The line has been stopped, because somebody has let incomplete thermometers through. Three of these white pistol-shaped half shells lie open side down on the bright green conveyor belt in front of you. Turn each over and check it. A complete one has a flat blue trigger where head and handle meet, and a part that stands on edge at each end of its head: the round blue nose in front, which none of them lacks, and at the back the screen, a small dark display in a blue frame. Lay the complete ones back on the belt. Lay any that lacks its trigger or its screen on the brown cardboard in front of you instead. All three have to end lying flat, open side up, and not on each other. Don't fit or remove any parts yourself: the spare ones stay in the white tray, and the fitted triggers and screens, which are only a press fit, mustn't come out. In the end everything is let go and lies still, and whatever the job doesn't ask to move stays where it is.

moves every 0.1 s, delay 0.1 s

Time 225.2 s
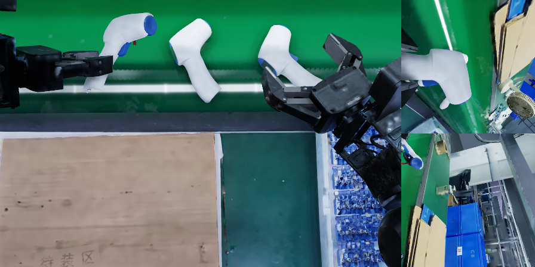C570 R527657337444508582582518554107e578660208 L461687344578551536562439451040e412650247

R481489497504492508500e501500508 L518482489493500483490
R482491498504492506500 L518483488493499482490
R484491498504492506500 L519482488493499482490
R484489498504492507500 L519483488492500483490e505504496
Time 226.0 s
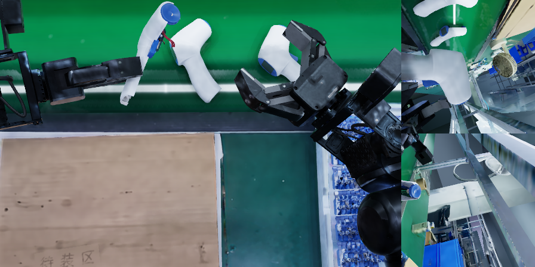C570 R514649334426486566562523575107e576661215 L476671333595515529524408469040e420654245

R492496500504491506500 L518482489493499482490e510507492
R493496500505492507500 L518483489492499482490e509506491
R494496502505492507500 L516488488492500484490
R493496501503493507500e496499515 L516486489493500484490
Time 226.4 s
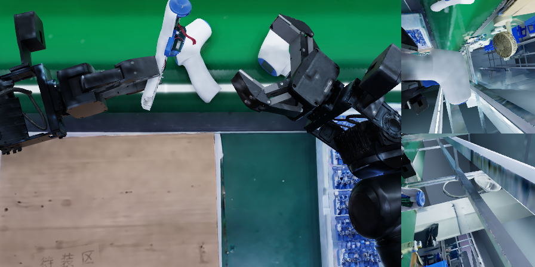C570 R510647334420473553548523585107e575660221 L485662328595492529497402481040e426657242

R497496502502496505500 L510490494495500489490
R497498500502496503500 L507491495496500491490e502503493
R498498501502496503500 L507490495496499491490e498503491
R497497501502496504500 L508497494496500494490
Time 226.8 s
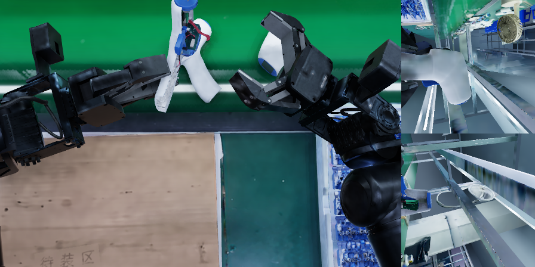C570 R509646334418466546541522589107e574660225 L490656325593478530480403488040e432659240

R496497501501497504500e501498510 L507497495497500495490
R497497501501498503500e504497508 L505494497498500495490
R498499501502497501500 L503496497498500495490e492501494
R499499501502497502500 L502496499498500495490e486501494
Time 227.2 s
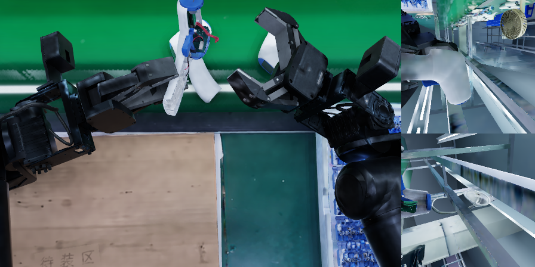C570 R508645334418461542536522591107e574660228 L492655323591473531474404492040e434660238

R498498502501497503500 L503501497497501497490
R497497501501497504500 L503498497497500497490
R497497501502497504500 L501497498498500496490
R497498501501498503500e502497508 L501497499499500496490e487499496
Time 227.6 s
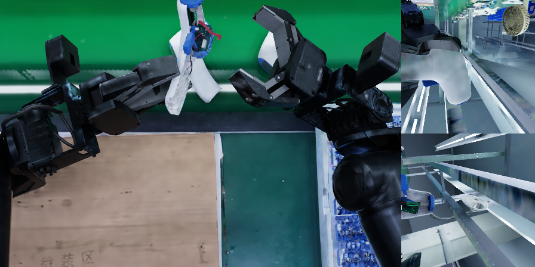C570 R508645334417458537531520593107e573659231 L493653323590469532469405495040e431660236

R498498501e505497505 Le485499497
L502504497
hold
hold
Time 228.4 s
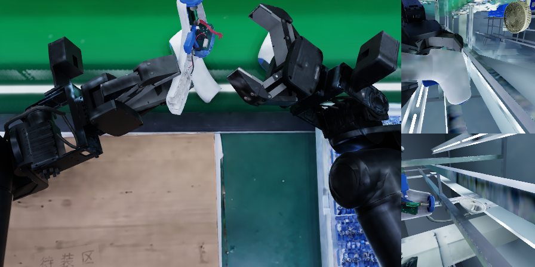C570 R507644334418456535529520594107e573659233 L494652323588466532465406496040e428660236

hold
hold
R488492506501500500462
R476484511501500500462
R478484508501499500470
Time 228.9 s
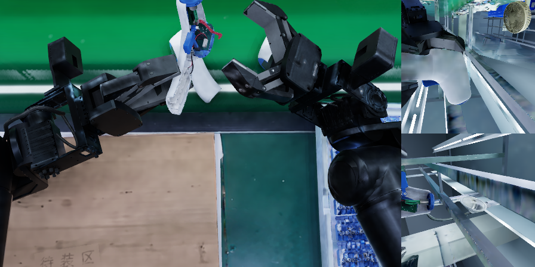C570 R506644335417456536530520593099e573658233 L493652323588466532465406496040e428660236

R480487505501499501490 Le483497498
R479488507 Le479496498
R479489505501499501491e496496513 L502504497
R486491503502500500491e501495512
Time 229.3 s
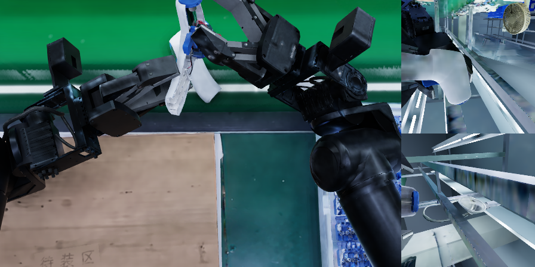C570 R497638340418455535530519594068e569658238 L493652322589467532466406496040e423659235

R493497501501500499460 L499499501
R498499500500499500460 Le488497499
R499500500500499500471 Le489497499
R499500499500500500478
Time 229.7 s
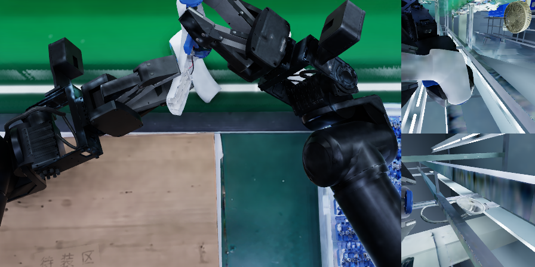C570 R495637340418455535530518594043e569657241 L494652322588466532465406496040e422659235

R500500499500500500478
R500500499500500500478
L500500500500500500523
R501500499 L499500500500500500523
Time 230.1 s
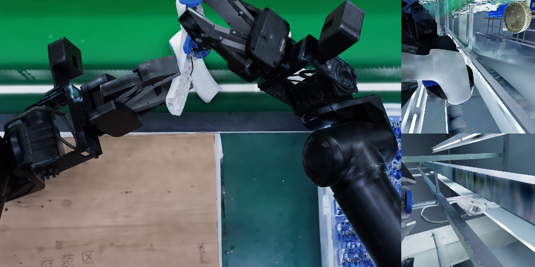C570 R495637340418455535530518594043e569657241 L493652322588466532465406496040e421658235

R503499499 L497501499500500500519
R506499499 L496502498500500500506e488497498
R514502502499501499490e515496499 L489505495e483496496
R521505504498502498490e519496497 L484509491
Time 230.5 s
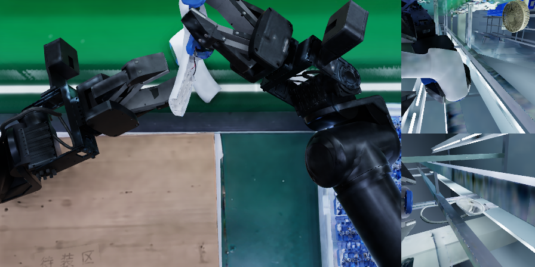C570 R496637340418455535530519594043e571656240 L491652322588465532465406495062e418658235

R527511508495505495490 L483508492499500501540
R531514511493508494490 L486508493499500501540
R525513508494507495490 L490505494500500500533
R524513508493507495490 L491505495500500500514
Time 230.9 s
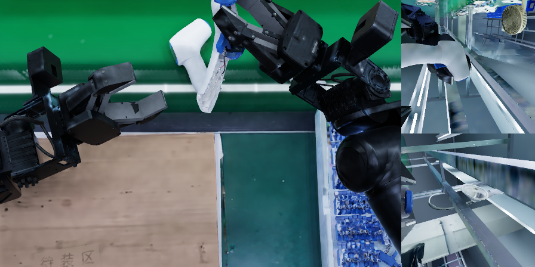C570 R506640343418462543537523590043e578655238 L486654320588466532466406496092e414657233

R526516511491509493490 L491505495
R524514509493508494490 L493504496
R524514508493508494490 L494504496
R526518511490510493490 L493504496
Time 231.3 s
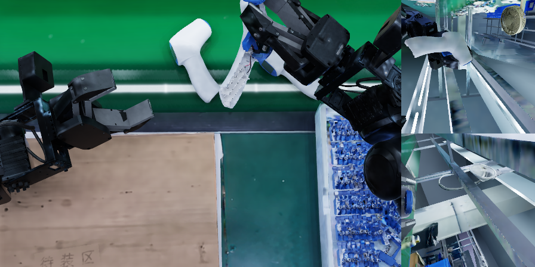C570 R516646347422475557550530581043e586653234 L482656319588466532466406495106e412656232

R523513510493508494490 L494504497
R522513509493507494490e507498493 L495504497
R526518512491510493490e507498493 L495504497
R524513510493509495490 L495504497
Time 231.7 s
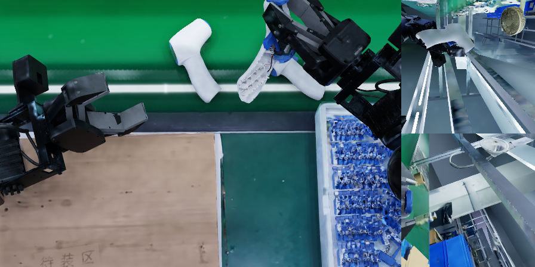C570 R526653351428490569562534570043e590652231 L480657318588466532465406495106e410656232

R522514509493508495490 L496503497
R526517512491509493490 L496503497
R522514510493507494490 L497503498
R522513511493508494490 L496503498
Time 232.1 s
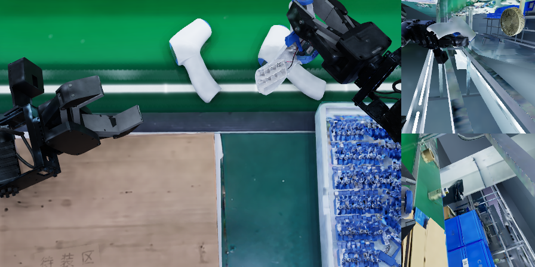C570 R536660355437505578573537557043e593650230 L478657317588466532466406495106e409656231

R525517513491510493490 L496503497e492497499
R522511511493508494490 L496503497e493497499
R522510512493508495490 L497503497
R525515514492509493490e497500507 L497502497
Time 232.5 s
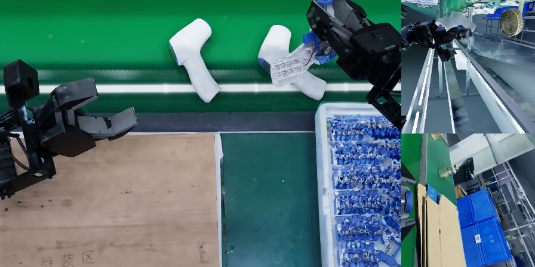C570 R544666358447518583582536545043e595648231 L477658317588466533466406495106e408655231

R522512512494508494490e496500506 L497503497
R520511512494508496490 L498503498
R522517513491509494490 L499502499
R518512512493508495490
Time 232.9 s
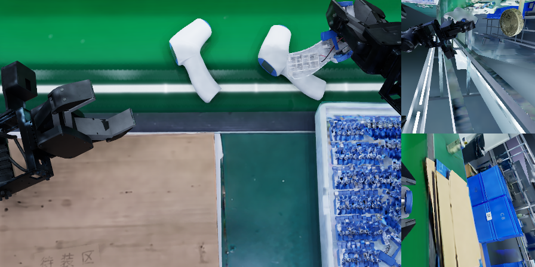C570 R556674363461534586590532528043e595647233 L476658316588466532466406495106e407655231

R517510513494508495490
R521517513491510494490
R516514511493508496490
R515513512493507496490
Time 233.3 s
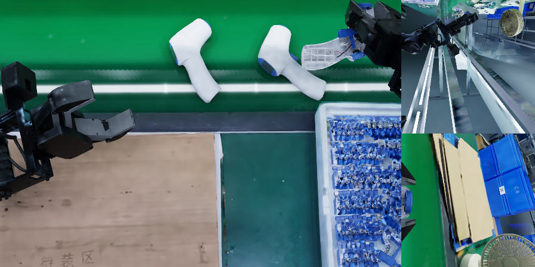C570 R566681367476547585596527512043e594646239 L476658316588466532466406496106e407655231

R519519513491509494490
R515513513493508495490
R514513513493507495490
R518519514492509494490
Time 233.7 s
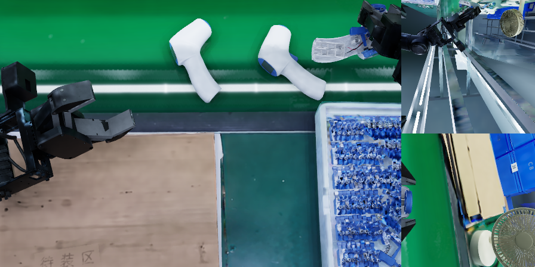C570 R573688370488557581598521500043e592645244 L476659316588466532466406496106e407655231

R514514512494508495490e483498519
R511516511493507495490e480497521
R515521513491510495490
R511516511493508496490
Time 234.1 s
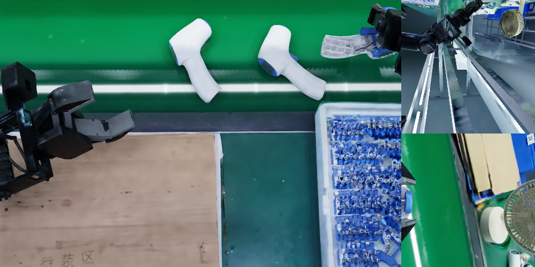C570 R583697374505568573598510484043e586643253 L476659316588466532466406496106e407655231

R506515510493507496490
R509522509492509494490
R502519508494506496490
R496513506496503498490
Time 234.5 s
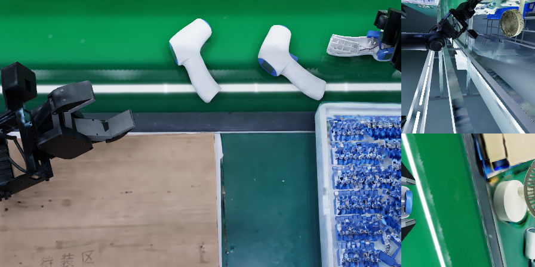C570 R589707376519575563596500471043e579638263 L476659316588466532466406496106e407655231

R496507504
R494504503
R495501502501500500525
R495499501501500500525
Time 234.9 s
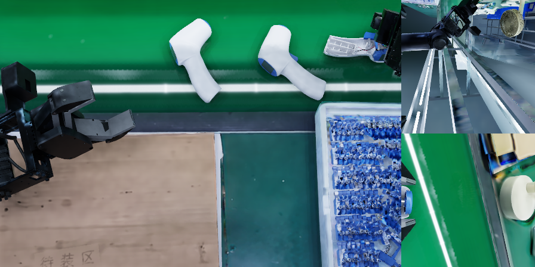C570 R590710377522576561595498469045e575636267 L476659316588466532466406496106e407655231

R494497500500499500520
R495497498500499501505
R495489494
R498483490
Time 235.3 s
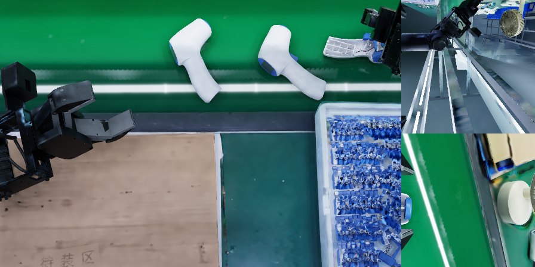C570 R587707377521576562595499470067e576637266 L476659316588466532466406496106e407655230

R491478487500501499539
R483477485500501499539 Le496498501
R482482487501500501528 Le496498501
R477487488501500501509
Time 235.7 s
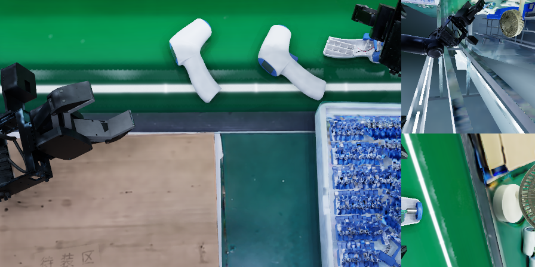C570 R583698373522576561595498469101e578642260 L475659316588466533466406496106e406655230

R469490487 L501498501
R467492489
R467495490
R465496490
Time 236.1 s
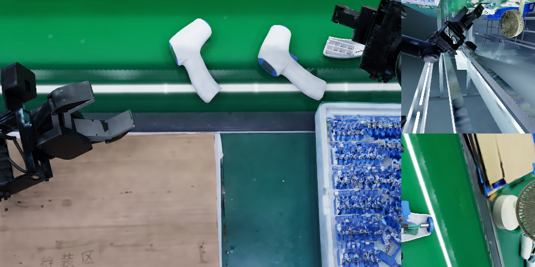C570 R574693369523575562595497468106e575646256 L475659316588466532466406496106e406654231

R466497491
R466499491
R464500491500501501500
R464501492
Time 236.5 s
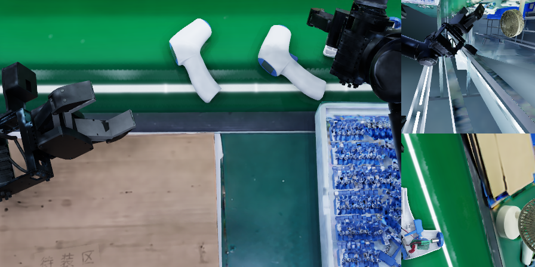C570 R562692366523575562595497467106e570649255 L476659316588466532466406496106e406654231

R464501493e491503498
R464502492e492503498
R467504493
R470504495
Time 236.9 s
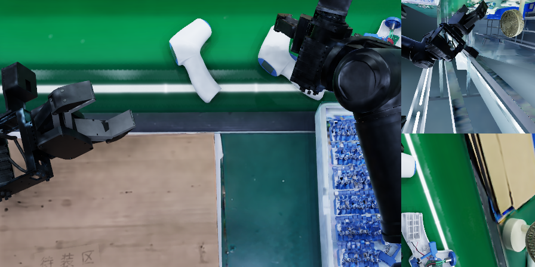C570 R550692363523576561594498467106e565651254 L476659316588466532466406496106e406654231

R472505495501500501500
R476506496e497500501
R480507496e502498503
R487506498
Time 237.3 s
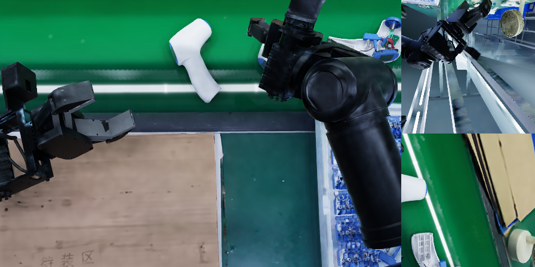C570 R538694362522575562594500467106e561652254 L476659316588466532466406496106e406654231

R491504500
R490504500500501500500
R489504500e503496505
R490504500e506495506
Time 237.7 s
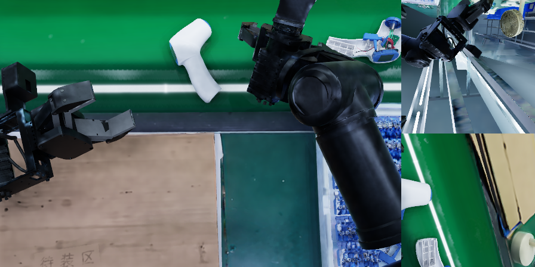C570 R535697361522575562594500466106e560651254 L476659316588466532466406496106e406654231

R498504502501500498500
R499504502
R498503501
R498503501e506496505
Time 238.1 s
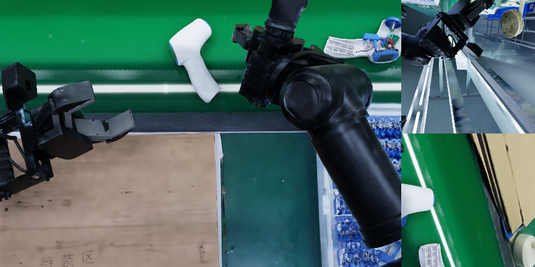C570 R534698362523575562594499466106e562650255 L476659316588466532466406496106e406654231

R497503502e507495505
R502502502
R502502502501501499500
R501504502
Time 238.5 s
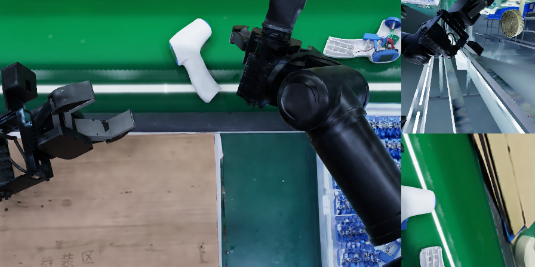C570 R533700362523575562594500466106e563649257 L476659316588466532466406496106e406654231

R500504501
R498502501e505496504
R497499501e505496504
R502498502
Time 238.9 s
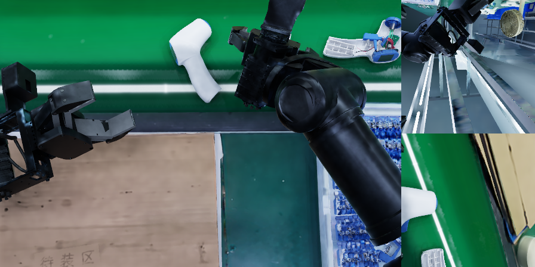C570 R532701362523575562594500465106e564649257 L476659316588466532466406496106e406654231

R502498501
hold
hold
hold
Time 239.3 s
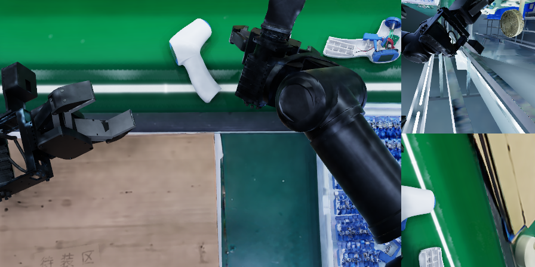C570 R533701363524574563594500465106e564648258 L476659316588466532466406496106e406654231

R504511510500500500462
R507521521500500500462
R503516515500501500471
R498511513500500501490
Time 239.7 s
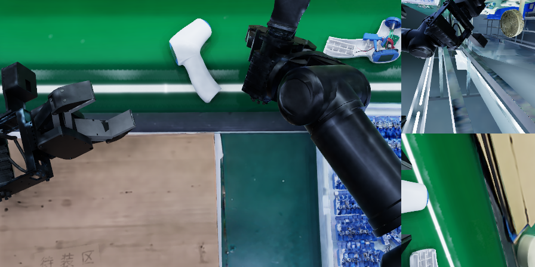C570 R536706366524574563594499465078e563647260 L476659316588466532466406496106e406654231

R498515515
R501513513500500500490
R497508509500500500491
R495502504500500500460e497493507
